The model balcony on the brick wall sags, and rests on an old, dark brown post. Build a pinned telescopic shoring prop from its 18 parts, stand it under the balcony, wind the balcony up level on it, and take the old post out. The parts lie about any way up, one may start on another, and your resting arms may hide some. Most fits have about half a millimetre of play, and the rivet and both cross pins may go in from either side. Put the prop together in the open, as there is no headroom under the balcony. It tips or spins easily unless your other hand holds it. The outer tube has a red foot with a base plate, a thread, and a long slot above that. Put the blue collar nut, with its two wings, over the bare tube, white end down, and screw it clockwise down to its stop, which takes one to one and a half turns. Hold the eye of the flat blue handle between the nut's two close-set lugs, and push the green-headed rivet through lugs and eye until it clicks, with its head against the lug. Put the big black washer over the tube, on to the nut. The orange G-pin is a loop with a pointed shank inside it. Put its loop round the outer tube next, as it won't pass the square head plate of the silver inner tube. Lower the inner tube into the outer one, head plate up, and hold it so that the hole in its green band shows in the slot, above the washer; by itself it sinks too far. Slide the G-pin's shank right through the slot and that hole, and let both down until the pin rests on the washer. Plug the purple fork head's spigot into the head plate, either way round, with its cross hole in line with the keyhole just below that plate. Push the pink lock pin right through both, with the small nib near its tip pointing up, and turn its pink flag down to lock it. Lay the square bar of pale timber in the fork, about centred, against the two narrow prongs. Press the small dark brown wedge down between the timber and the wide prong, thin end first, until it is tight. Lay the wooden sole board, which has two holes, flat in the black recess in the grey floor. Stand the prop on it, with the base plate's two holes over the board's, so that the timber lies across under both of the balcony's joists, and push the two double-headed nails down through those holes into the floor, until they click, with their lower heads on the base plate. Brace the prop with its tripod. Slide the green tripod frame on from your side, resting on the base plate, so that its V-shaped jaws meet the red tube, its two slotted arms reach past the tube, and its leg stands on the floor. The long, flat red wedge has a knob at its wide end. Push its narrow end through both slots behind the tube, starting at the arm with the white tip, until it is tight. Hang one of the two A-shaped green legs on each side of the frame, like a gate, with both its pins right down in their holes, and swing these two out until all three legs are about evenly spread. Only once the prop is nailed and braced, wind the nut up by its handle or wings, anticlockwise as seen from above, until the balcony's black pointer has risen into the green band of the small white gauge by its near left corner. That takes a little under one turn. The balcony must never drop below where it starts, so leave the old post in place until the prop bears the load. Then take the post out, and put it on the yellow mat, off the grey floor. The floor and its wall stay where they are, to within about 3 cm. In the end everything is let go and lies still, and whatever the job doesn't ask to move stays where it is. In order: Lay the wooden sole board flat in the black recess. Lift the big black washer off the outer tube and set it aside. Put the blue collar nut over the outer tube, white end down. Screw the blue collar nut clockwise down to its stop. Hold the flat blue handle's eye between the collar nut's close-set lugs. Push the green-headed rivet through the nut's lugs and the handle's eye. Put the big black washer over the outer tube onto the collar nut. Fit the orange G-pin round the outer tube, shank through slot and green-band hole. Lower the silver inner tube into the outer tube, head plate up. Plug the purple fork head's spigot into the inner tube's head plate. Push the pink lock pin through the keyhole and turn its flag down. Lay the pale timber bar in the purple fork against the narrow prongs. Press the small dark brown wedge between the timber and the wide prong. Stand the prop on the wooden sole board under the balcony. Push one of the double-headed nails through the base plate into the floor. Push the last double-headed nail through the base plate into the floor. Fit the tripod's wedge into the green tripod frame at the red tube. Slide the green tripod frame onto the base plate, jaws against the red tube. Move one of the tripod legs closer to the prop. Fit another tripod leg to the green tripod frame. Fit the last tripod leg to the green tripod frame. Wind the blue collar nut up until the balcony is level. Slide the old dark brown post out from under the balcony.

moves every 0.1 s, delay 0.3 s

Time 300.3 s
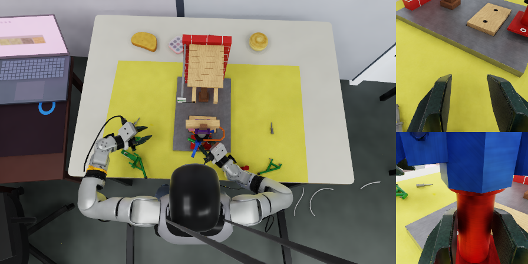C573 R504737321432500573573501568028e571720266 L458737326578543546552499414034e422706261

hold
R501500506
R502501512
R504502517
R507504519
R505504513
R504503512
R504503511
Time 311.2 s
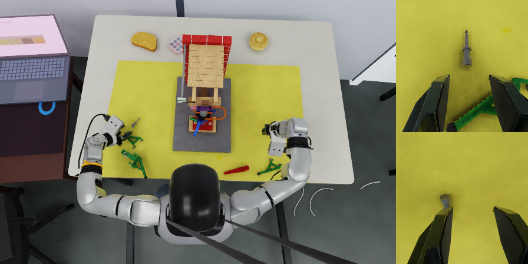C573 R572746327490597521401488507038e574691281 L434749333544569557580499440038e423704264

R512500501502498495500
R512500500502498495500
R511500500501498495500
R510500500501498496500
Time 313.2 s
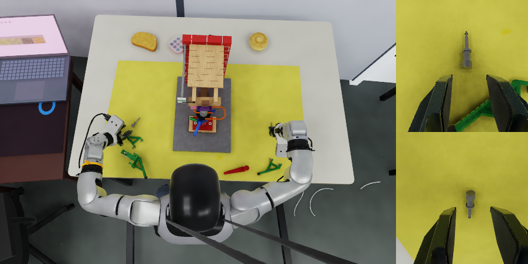C573 R579747327499597525400500499029e576690279 L435750334544569558580499440029e423705265

R500511502 L503508503
R500510501500500500500 L503508503
R499511501 L504507504
R499511500 L504506504
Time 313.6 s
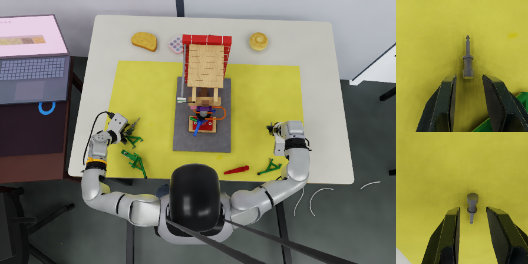C573 R579751329500597526400500500025e574693281 L437753337543569557580499441025e424707268

R499510501 L503506503
R499507499e498498503 L503504502
R499505499e499496502 L502504500
R498504498 L502503499
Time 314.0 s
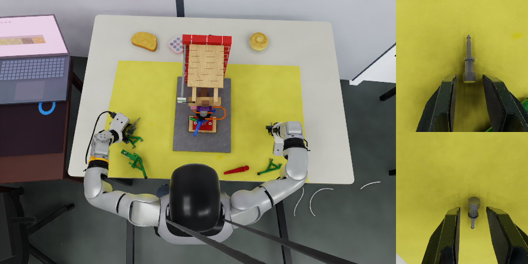C573 R579754330500596527400500500025e574694281 L437755338543570557581499441025e425708269

R500504497 L502503499
R499502498 L502504499
R500501498 L502503499
L501503499
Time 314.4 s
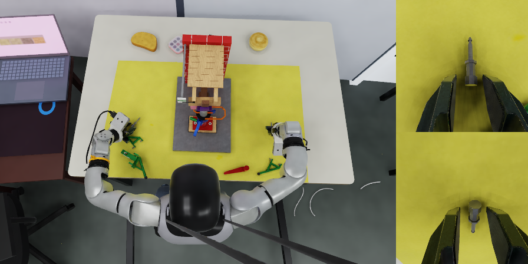C573 R579755330500597526400500500025e574693282 L438755338543569558581499441025e426709270

L501503498
L501503498
L501503498
L501503498
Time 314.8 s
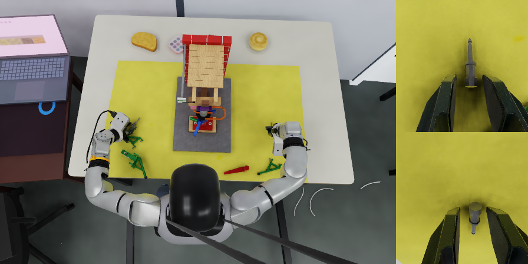C573 R580755330500597526400500500025e574693282 L438755339543569558580499441025e426709270

L501503498
L501502498
L500502498
L500502498
L500502499
L500502499
L500502499
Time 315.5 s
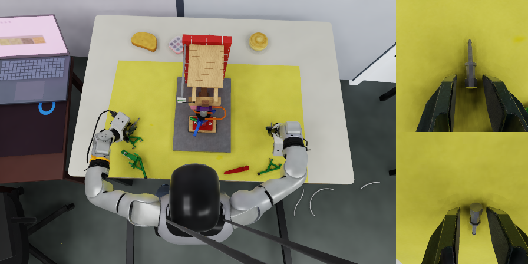C573 R580755330500597526400500500025e574693282 L438755339543569558581500441025e426709270

L500502499
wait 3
R500500501500500500475 L500502499499500500476
R500500500500500500475 L500502499499500500476
R499500500500500500489 L500502499499500500489
R499500501500500500490 L500502499499500500491
R499500500500500500490 L500502499499500500491
L500502499499500500491
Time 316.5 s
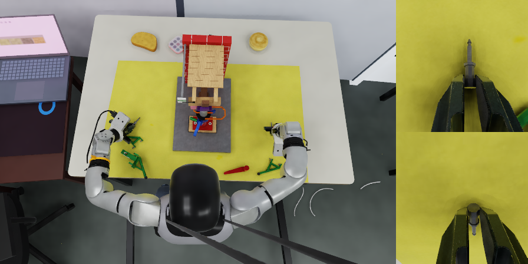C573 R580756330500597526400500500011e574693282 L438755339543569558580500441010e426709270

L500502499
L500501499
L500501499
L500502499
L500502499
L500501499
L500502499
L500502499
L500501499
L500502499
L500502499
L500502499
L500502499
R499488500500502501490 L500488500501501502491
R497475501499503503490 L499475502502502503491
R490475502498508508490 L500475510509506506491
R485485501497512513490 L500475521517509509491
